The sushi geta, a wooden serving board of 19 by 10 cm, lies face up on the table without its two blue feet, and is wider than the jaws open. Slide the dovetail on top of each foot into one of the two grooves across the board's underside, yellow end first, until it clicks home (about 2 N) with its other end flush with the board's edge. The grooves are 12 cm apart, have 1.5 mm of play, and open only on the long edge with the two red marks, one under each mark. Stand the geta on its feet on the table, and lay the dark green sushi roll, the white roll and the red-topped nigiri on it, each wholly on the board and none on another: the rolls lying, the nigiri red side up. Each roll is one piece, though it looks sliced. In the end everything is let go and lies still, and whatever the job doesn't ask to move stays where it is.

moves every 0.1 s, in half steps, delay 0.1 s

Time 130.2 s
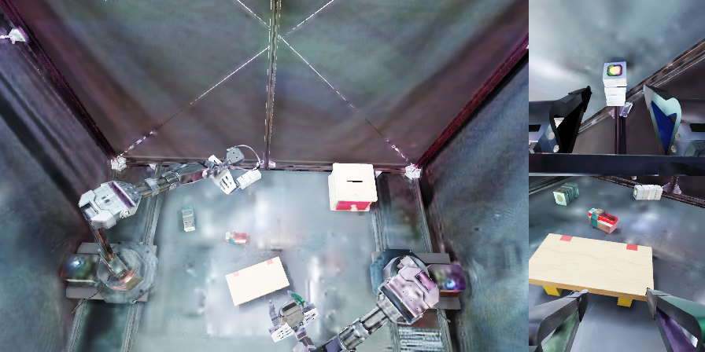C563 R515783289460550576414509449055 L478791390541587528444501583061

R465490554482468481505
R462496554481468479506
R461500556479468481500
R461506558479468481500
R459508557479468481500
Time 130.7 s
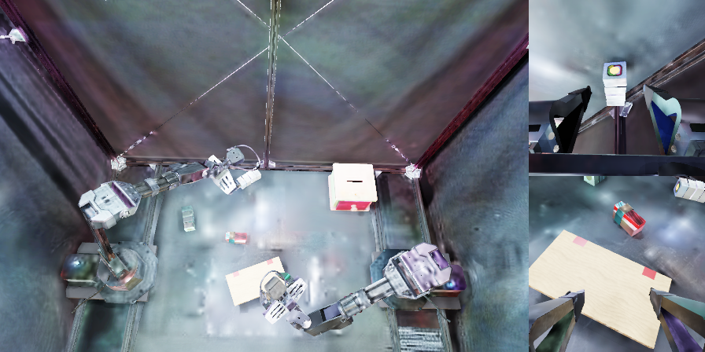C563 R506782299452567557434515426062 L478791390541587528444501583061

R457512560479470481500
R453512562478470482500
R447508563478472485500
R444510563477476487500
R455512546482484491500
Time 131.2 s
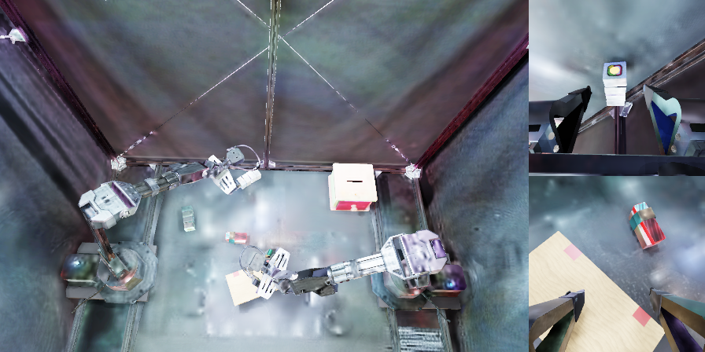C563 R498786313454582535459516410062 L478791390541587528444501583061

R460512540485490493500
R462510534488490496500
R464506532490490497500
R468504533490494500500
R472502529492496501500
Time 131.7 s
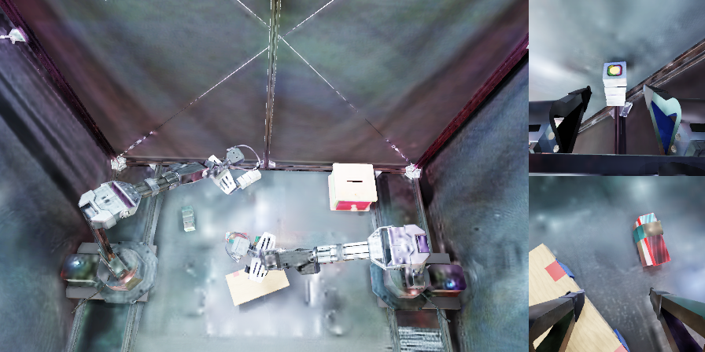C563 R491789320458587525469512406062 L478791390541587528444501583061

R480500522493498499500
R481500518
R481498518496500502500
R481498521496498502500
R482498522
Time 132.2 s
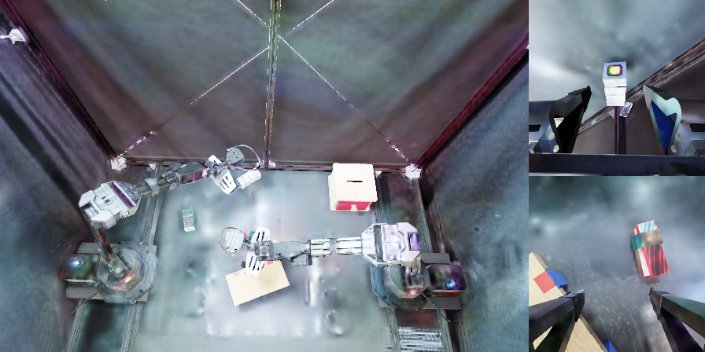C563 R489791323459589521473510404062 L478791390541587528444501583061

R481496523496500502500
R485496516
R487494513
R490494510
R489494507
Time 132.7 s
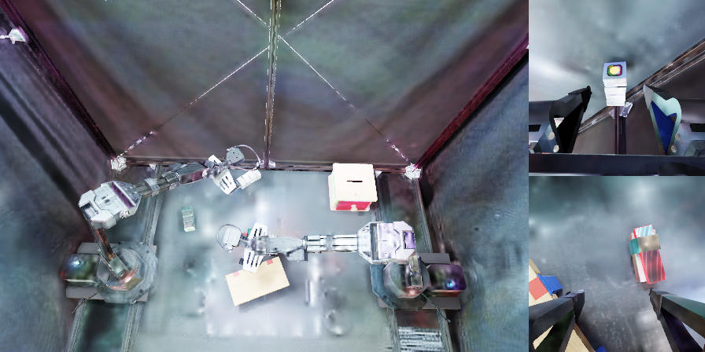C563 R488791324461590519475510404062 L478791390541587528444501583061

R491492508
R491492508
R492494509
R495496506
hold
hold
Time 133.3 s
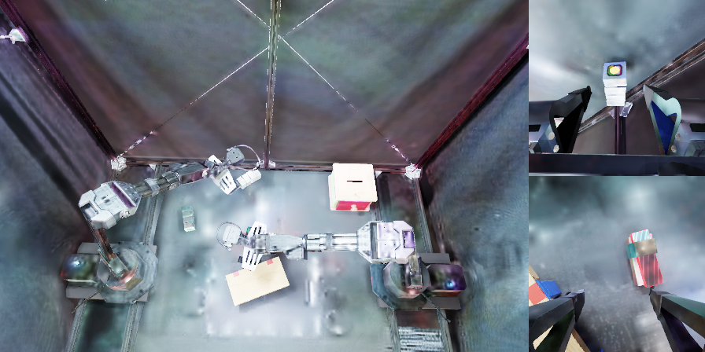C563 R487791326459589519473509404062 L478791390541587528444501583061

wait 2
R497502507498496499500 L507504503
R492506514495492496500 L517506508
R482516532492486491500 L538510520
R475522547488482486500 L554514528
R473528556487480484500 L562520529500502497500
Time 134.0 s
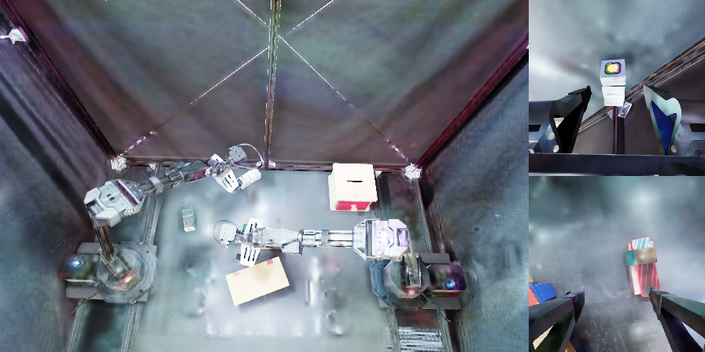C563 R483793330462592513484507402062 L482793394541587528443501582061

R473530553486480486500 L564524526
R481534536489486488500 L549530516
R488536518491492492500 L534536509
R493538502495496496500 L522536502
R497538495 L516536500
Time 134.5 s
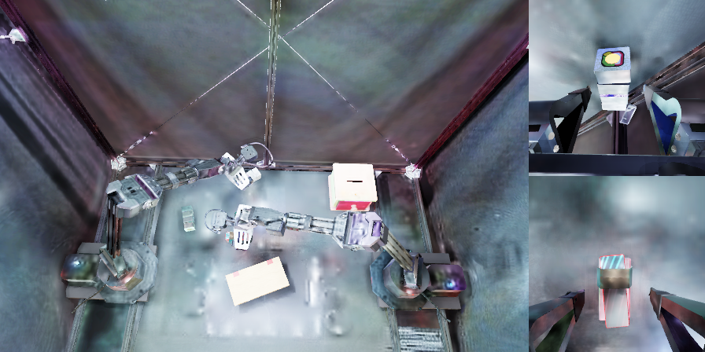C563 R480802339469595503494501400062 L489801398541587527443502582061

R498528493 L512526497
R501520493 L509520495
R502514494498500499494 L509508492501502498494
R505512491498500499494 L508504491502502501494
R506506492498498499488 L506500489502504501488
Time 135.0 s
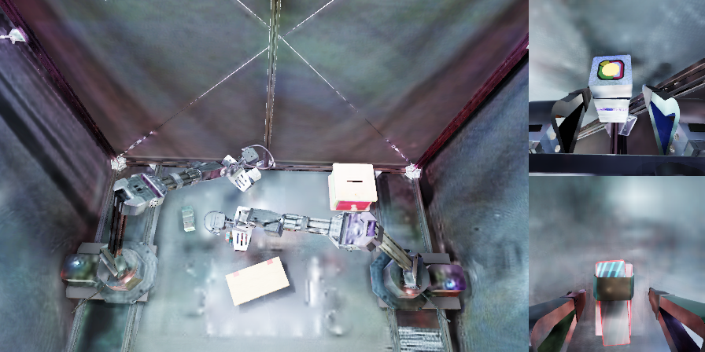C563 R479805339468595503494501400057 L491805399542586528443501582057

R508504493498500499491 L506502489500504500491
R508504491497500497481 L505500491500502500481
R506504492500500497485 L505502491500502500485
R505502494500500497484 L502502491500502500484
R505502494498500499488 L502500494500502500489
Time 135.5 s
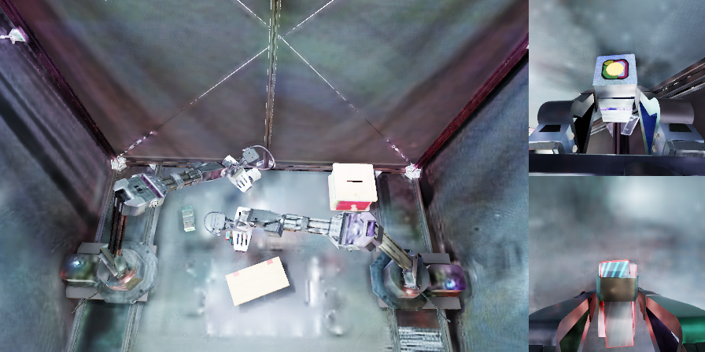C563 R479806339468595503494501400038 L491805399543586528443501582037

R505492494498500499489 L498494493499502502489
R504482495498500499489 L496484492499502502489
R509462492501506498490 L495466483499506502490
R509440489502514501490 L493448479500512500490
R513424480502524504490 L497438472503524497490
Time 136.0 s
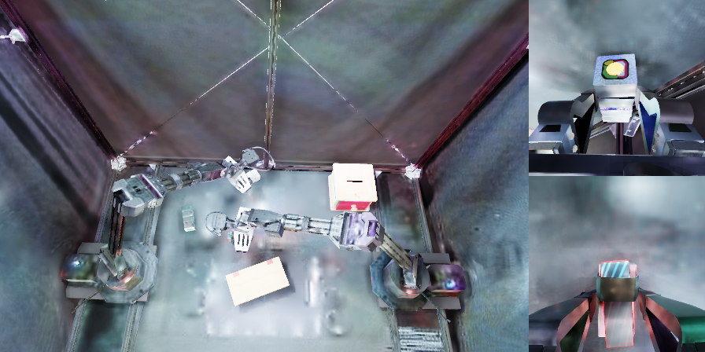C563 R481803338471596503489500401038 L490803395542587525447501585037

R519418469502532504490 L501434467504532495490
R527424463502538504490 L501444457501536496490
R533430459503540503490 L501448454500536497490
R537440458505540504490 L502452450501538496490
R539446457505540504490 L503456446500540497490
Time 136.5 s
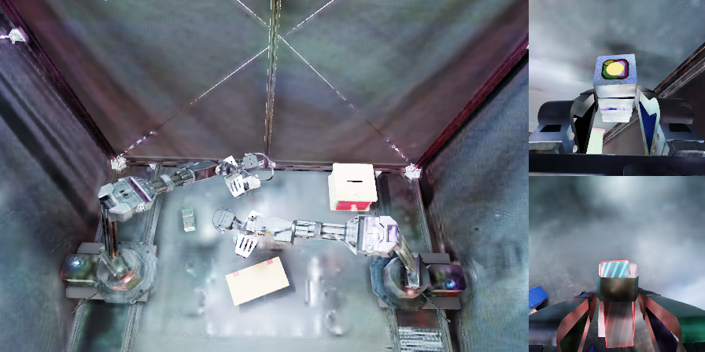C563 R488791331473596512459500409038 L490794385548587512474501597036

R542450454503540503490 L504460444498540496490
R545454454503540503490 L503462441498540496490
R548460453503542503490 L503464441500540497490
R548464453504542501490 L503464441500542497490
R548466453504540501490 L503468438500542497490
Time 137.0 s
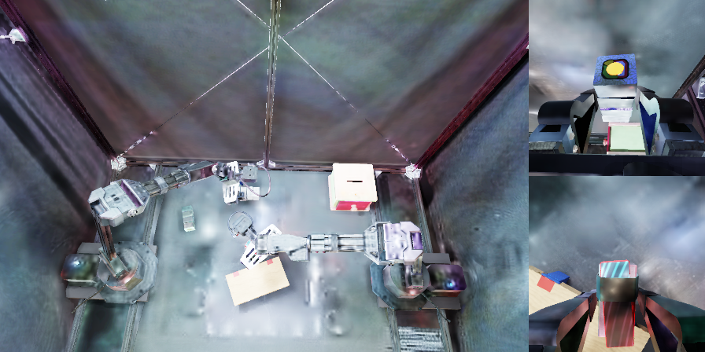C563 R499783321479595521429500429038 L490789372549587495508501600036

R549472452504540501490 L503468438500542497490
R550476453504540501490 L503470438500542497490
R552482454503540500490 L503470438498542496490
R548492459503536500490 L503470438498540496490
R541502468504530501490 L504470447500536497490
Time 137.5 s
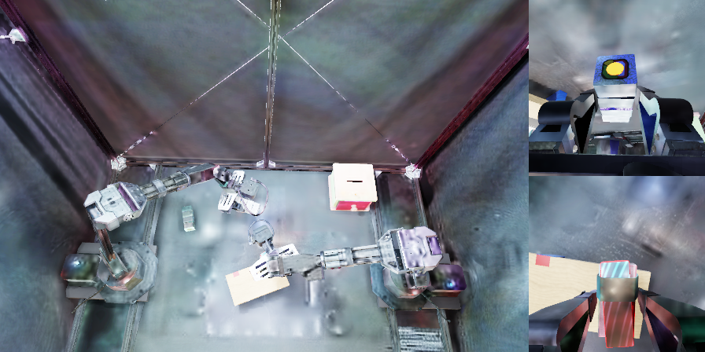C563 R511780310487595527410500456038 L489786359544587478540502592036

R528504481504520501490 L506474461500526497490
R515512491503510500490 L505476471501522496490
R507518498503506500490 L509474479502520494490
R503522500 L509474482501516496490
R501522498 L510474485501514496490
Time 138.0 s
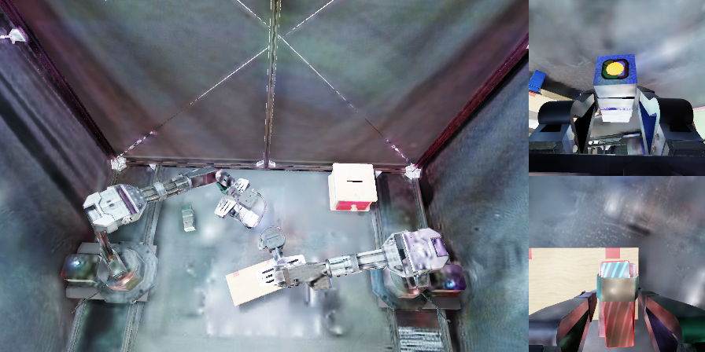C563 R515783307490595529406500466038 L489784351539587470556503583036

R500522497503502500490 L510474488502512494490
R498516499 L509478495502508494490
R499518502 L510476498502506494490
R499522502 L509476495501508496490
R499526502 L511476493501510496490
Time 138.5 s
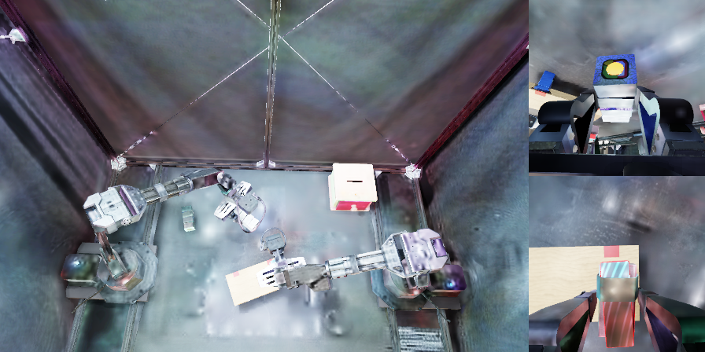C563 R515785306490595529405500467038 L489783348537587468561503579036

R499520502 L509480495501508496490
R499514502 L510480500501504496490
R499510502 L507484503
R499510502 L507484503
R499508502 L507484503
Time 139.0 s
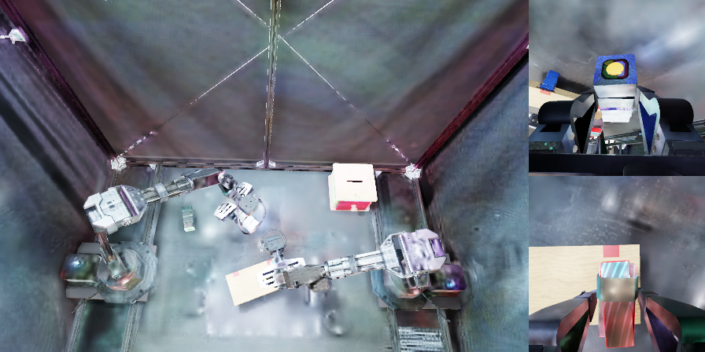C563 R515787306490595529405500467038 L489782347536587467564503577036

R499508502 L507486503
R498506499 L507488503
R498504499 L506490502
L502494501
L502496501
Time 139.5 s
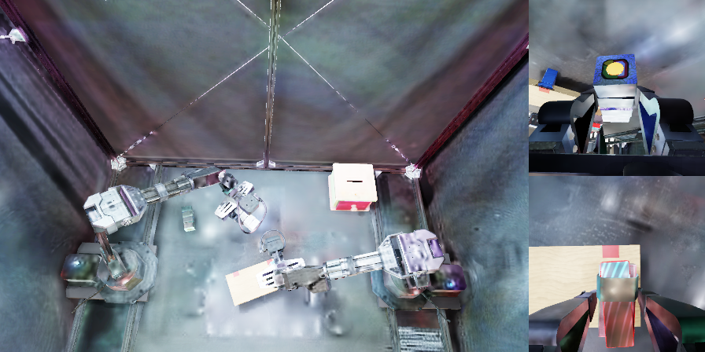C563 R515788306491595530406501467038 L490781347537587467564502577036

L502496501
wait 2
R499508502
R499516502
R499518502
R502520501
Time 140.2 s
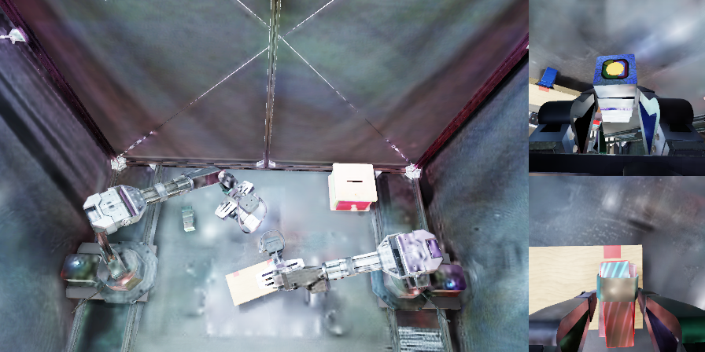C563 R515789306490595530406501467038 L490781347538586467564502577036

R503514500
R503508500
R503504503
R502504501
R504504501500500500514
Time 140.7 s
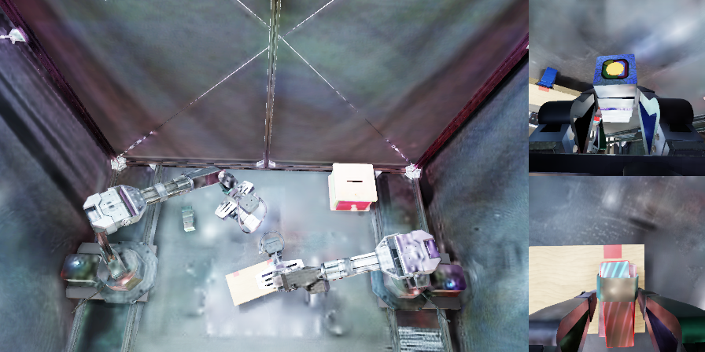C563 R515791306490595530406501467038 L490781347538586467564502577036

R504502501500498500510
R502488501500500500506
R500474500
R504446498 L503498487500504500490
R504420498 L504498473500508500490
